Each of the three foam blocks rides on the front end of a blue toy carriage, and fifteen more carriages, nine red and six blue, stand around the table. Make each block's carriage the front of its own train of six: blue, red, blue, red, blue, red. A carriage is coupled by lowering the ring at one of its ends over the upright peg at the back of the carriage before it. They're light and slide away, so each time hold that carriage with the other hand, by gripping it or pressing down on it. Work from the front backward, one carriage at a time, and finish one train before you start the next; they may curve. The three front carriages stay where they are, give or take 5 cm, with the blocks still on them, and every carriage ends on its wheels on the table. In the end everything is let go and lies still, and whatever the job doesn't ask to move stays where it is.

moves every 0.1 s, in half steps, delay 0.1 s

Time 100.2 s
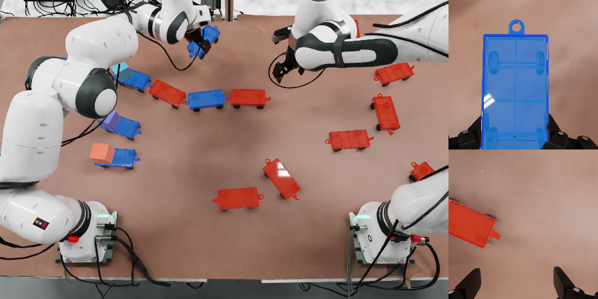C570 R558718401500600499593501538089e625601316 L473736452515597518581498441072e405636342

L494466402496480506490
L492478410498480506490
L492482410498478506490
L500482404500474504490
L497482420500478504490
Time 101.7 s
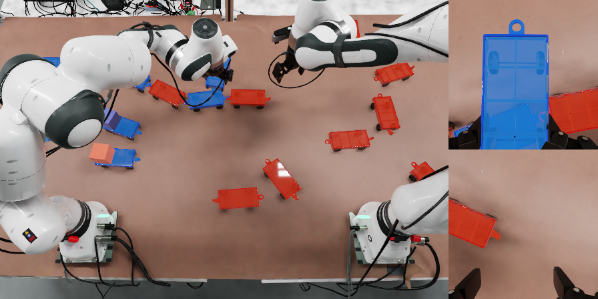C570 R558718401500600499593501538089e625601316 L490732406506598520597499477072e413613318

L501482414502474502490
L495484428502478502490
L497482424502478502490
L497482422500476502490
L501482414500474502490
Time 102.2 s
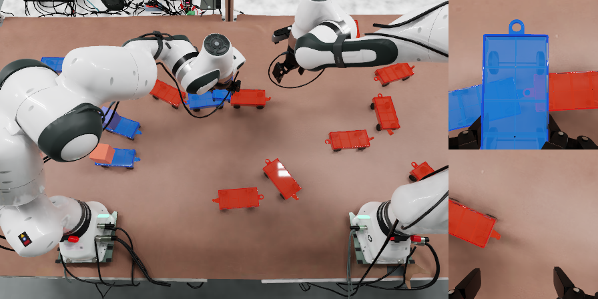C570 R558718401500600499593501538089e625601316 L496732393503598520600499491072e415610311

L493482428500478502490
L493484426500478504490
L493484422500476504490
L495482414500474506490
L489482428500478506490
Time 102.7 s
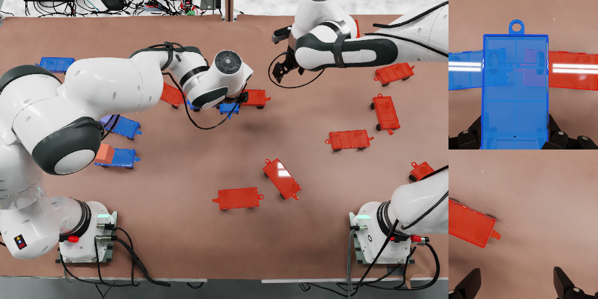C570 R558718401500600499593501538089e625601316 L501732380502598521600498503072e417608306

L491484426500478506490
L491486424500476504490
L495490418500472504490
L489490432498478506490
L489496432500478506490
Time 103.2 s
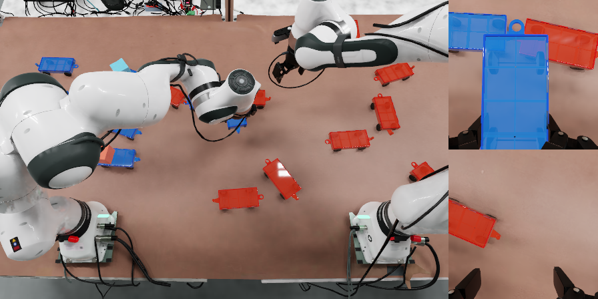C570 R558718401500600499593501538089e625601316 L507733365499598521599497516072e419607300

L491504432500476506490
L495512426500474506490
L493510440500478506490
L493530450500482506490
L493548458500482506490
